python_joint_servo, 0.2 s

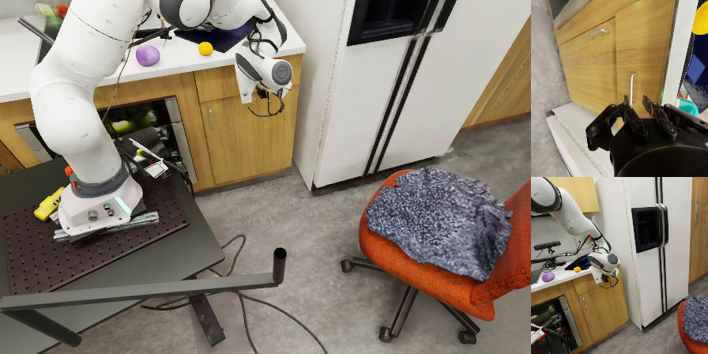R joints -1 41 16 -109 82 142 -48, 614 282 72, 18 79 -59, 14 57 81, 37. Camera 84 -683 829, 32 54 -78, 86 -51 0
arm.servo_j([-0.011, 0.720, 0.271, -1.894, 1.424, 2.476, -0.842])
arm.gripper.move(0.037)

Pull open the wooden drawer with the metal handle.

arm.servo_j([-0.014, 0.817, 0.299, -1.814, 1.475, 2.466, -0.907])
arm.gripper.move(0.036)
